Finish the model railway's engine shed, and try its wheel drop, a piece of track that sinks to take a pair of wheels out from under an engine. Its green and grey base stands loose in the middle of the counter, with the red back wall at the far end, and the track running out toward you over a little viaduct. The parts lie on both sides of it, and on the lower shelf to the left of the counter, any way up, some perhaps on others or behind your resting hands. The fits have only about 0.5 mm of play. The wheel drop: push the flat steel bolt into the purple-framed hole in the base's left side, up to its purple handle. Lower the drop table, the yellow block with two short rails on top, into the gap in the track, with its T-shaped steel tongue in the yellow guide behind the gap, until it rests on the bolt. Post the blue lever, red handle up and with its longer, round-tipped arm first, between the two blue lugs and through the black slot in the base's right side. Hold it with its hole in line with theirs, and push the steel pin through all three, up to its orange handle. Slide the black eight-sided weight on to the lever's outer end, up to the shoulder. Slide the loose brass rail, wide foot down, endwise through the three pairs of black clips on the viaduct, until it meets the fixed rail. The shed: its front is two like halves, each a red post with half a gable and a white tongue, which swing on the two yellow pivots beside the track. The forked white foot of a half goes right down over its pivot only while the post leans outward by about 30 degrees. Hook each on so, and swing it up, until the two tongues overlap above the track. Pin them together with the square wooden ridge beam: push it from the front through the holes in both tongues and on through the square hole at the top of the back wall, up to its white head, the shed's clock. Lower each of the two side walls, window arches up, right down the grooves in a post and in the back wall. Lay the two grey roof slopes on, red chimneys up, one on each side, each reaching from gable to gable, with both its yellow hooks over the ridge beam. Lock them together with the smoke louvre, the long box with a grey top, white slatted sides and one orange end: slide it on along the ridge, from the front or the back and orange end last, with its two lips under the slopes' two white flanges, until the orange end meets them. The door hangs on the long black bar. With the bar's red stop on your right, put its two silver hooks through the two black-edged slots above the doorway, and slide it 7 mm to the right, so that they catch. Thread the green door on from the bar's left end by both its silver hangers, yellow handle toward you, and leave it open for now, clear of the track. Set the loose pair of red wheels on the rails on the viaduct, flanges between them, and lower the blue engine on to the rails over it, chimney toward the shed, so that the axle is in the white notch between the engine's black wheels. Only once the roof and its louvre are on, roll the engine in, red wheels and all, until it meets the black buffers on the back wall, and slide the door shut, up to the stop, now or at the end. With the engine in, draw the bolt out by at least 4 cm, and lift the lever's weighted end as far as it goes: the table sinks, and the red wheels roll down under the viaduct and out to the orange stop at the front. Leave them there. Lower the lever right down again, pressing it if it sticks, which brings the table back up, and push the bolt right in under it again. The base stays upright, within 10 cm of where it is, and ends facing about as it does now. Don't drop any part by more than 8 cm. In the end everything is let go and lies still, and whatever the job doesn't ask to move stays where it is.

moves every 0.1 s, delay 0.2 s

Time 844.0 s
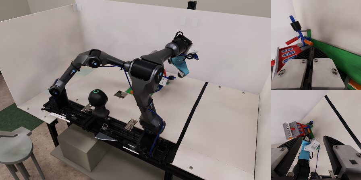C535 R553622472509577563550551430070 L533664507537566566465575445000

L485422466496512491539
L479425473495511489526
L476428478494509487512
L476430488492506483500
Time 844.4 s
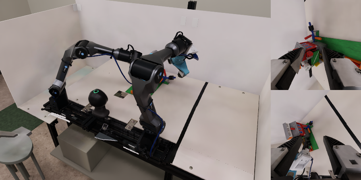C535 R553622472509577563550551430070 L527640500546565560465576445062

L476431497491504479500
L479440511490500477500
L483448519490497477500
L489460523490495477500
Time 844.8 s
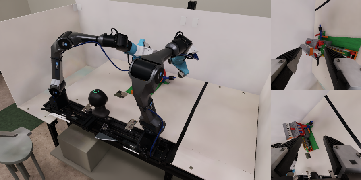C535 R553622472509577563550551430070 L518620501558561554476576440069

L493468524491494479500
L497474516493496482500
L498477517494496483500
L499479520494495482500
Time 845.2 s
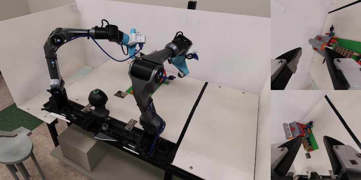C535 R553622472509577563550551430070 L512611513563554555496574432069

L500479519494496483500
L499482522495496483500
L499483525496496483500
L499485527495496482500
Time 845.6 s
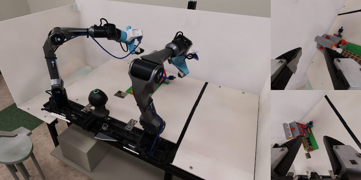C535 R553622472509577563550551430070 L510608524565549558514568428069

L502485513498499486500
L502489513498500488500
L502494517497500488500
L501496523497499486500
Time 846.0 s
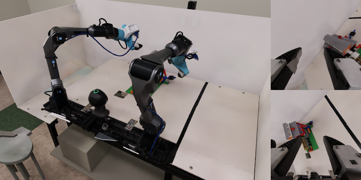C535 R553622472509577563550551430070 L506607538565542563531561427069

L502497516497500488500
L502503514496501489500
L501506515496503490500
L500509519496503488500
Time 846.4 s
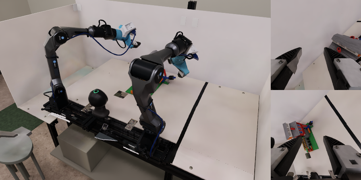C535 R553622472509577563550551430070 L502609549566537565542554427069

L502505512497503491500
L501510507495504491500
L500515505495507491500
L498521507493508490500
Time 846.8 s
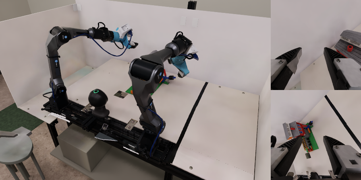C535 R553622472509577563550551430070 L498614559567535565547548426069

L500515502494508493500
L500518493493510495500
L500522485492512495500
L499528482490514495500
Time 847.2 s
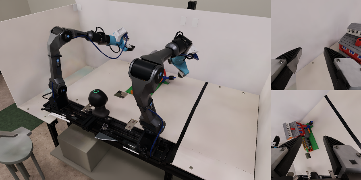C535 R553622472509577563550551430070 L493623565571535561548539422069

L502521483492512496500
L502520477492512497500
L501521470491514497500
L500524465490516497500
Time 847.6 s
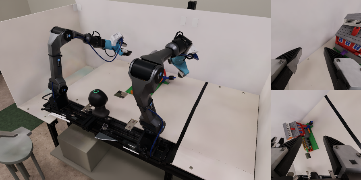C535 R553622472509577563550551430070 L488633564576539552542530415069

L504516471493512497500
L503514468492512498500
L501514463491513498500
L500516459490515498500
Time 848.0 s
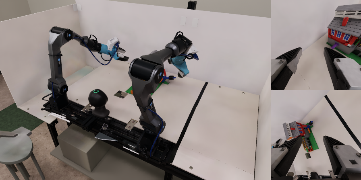C535 R553622472509577563550551430070 L484642558582543538533520408069

L502510465493512498500
L504506468494511497500
L504503470494510497500
L505502471495510497500
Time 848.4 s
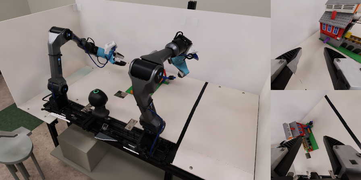C535 R553622472509577563550551430070 L481648549585546526523511403069

L505501473495509498500
L506500476496508498500
L506499478497507498500
L506498479497506498500
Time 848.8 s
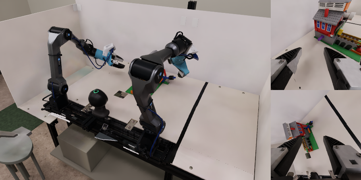C535 R553622472509577563550551430070 L479651544587547517517505402069

L507498480497506498500
L507497481497506498500
L507497481498506498500
L507496484498505498500
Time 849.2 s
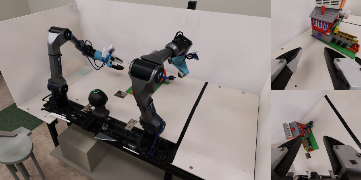C535 R553622472509577563550551430070 L479653540587547513514502401069

L508495486499505498500
L509493488500504497500
L509493489500504497500
L509493489500504497500
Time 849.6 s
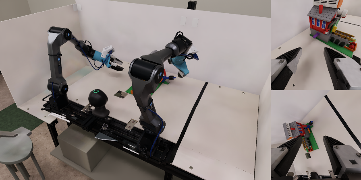C535 R553622472509577563550551430070 L478653539587548511512501401069

L509493490500503497500
L508494492500503498500
L506495494
L504496496
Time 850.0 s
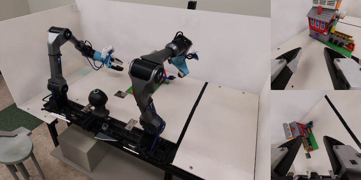C535 R553622472509577563550551430070 L479653538588547510511500401069

L502497498
L501498500
L501498500
L501498501
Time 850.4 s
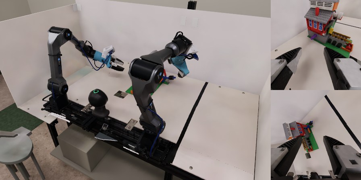C535 R553622472509577563550551430070 L480652536588546508509499400069

hold
L500498501
L500498501
hold
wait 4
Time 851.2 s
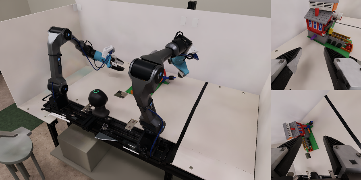C535 R553622472509577563550551430070 L480652536589546508509500400069

hold
hold
hold
hold
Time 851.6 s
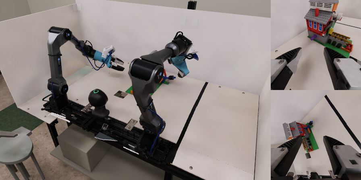C535 R553622472509577563550551430070 L480652536589546508509500400069

hold
hold
hold
hold
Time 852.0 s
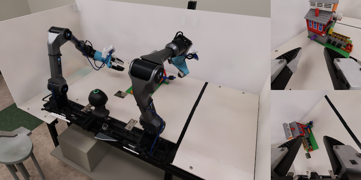C535 R553622472509577563550551430070 L480652536589546508509500400069

hold
hold
hold
hold
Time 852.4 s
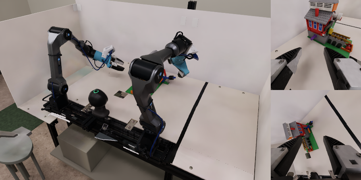C535 R553622472509577563550551430070 L480652536589546508509500400069

done
